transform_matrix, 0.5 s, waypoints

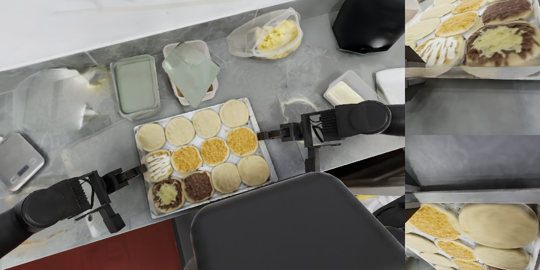R 291 -199 26, 25 68 -69, 1 71 70, 14. L 294 227 27, 25 -67 -70, -1 72 -70, 13. Camera 163 53 754, 25 -7 -97, -27 -96 0
right matrix: -0.967 0.012 0.254 0.291 0.186 0.714 0.675 -0.199 -0.173 0.700 -0.693 0.026; gripper: 0.014
left matrix: -0.967 -0.008 0.253 0.294 -0.182 0.717 -0.673 0.227 -0.176 -0.697 -0.695 0.027; gripper: 0.013

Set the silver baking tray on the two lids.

right matrix: -0.965 0.002 0.262 0.294 0.187 0.703 0.686 -0.194 -0.183 0.711 -0.679 0.039; gripper: 0.000
left matrix: -0.967 0.000 0.256 0.297 -0.182 0.704 -0.686 0.221 -0.181 -0.710 -0.681 0.039; gripper: 0.000
